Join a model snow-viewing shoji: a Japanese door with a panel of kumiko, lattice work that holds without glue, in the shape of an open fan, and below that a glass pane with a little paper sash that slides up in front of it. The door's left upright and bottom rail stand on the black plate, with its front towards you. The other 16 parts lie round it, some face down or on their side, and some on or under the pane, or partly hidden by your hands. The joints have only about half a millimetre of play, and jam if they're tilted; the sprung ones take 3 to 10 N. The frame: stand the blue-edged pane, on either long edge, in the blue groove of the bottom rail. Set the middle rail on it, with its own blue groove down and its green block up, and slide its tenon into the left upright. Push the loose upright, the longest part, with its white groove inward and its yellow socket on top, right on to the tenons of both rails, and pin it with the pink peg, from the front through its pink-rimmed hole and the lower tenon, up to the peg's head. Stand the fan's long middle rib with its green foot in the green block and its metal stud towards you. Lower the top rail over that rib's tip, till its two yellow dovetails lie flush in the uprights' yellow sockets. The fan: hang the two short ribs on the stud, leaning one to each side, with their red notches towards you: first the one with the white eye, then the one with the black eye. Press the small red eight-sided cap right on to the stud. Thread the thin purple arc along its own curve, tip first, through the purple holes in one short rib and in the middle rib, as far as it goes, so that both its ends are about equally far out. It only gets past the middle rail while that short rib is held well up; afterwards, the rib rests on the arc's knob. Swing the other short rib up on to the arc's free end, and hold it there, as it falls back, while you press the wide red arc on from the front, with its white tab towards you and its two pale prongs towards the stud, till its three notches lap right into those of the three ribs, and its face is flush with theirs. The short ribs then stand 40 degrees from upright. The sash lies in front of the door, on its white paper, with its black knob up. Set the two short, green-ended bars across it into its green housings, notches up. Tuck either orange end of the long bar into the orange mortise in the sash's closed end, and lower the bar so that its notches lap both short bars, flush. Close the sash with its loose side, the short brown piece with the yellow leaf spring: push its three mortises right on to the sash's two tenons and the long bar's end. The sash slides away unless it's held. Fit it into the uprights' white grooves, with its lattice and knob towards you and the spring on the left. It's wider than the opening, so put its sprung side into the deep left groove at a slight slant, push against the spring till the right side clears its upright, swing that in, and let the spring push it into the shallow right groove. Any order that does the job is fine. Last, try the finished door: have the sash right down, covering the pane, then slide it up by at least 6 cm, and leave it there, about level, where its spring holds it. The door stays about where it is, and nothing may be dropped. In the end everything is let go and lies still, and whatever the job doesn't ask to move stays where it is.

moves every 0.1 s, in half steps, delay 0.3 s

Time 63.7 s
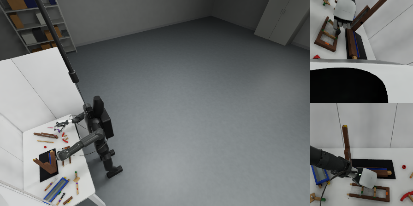C546 R208885504497527404432429482044e274892597 L239918434474590464466527590008e297826401

L513516492517494504495
L514516490517494504495
L514516490517494504495
L509516490510496499495
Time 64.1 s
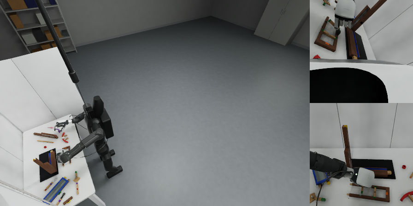C546 R208885504497527404432429482044e274892597 L239918433471592474463515592008e301829398

L507518490
L507516493
L509514494
L511514495
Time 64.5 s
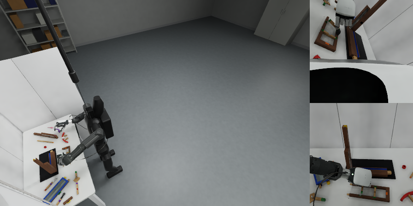C546 R208885504497527404432429482044e274892597 L239918433467593481461505592008e304833395

L511514495
L511514495
L511514495
L509514497
L509514497
